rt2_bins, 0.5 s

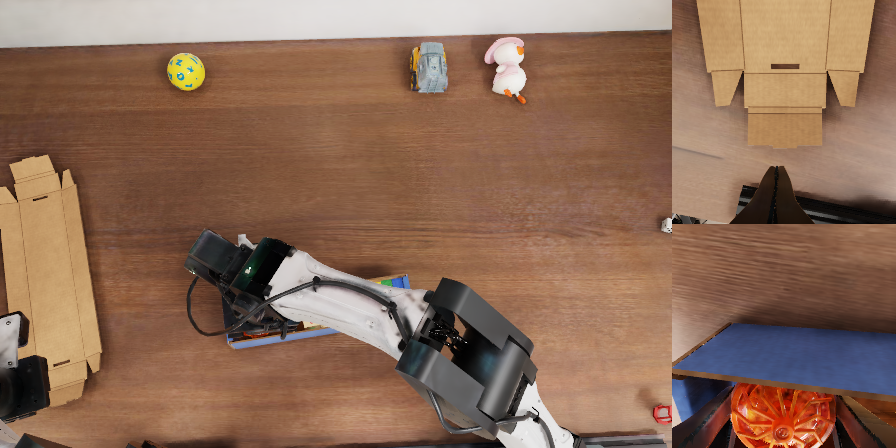R 219 141 40, -1 19 -98, 12 -97 -19, 51. L 119 431 91, 10 3 -99, 26 -97 -1, 0. Camera 33 30 896, 37 -1 -93, -3 -100 0

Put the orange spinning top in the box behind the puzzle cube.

0 128 129 123 128 128 128 137 128 128 128 128 128 128 255
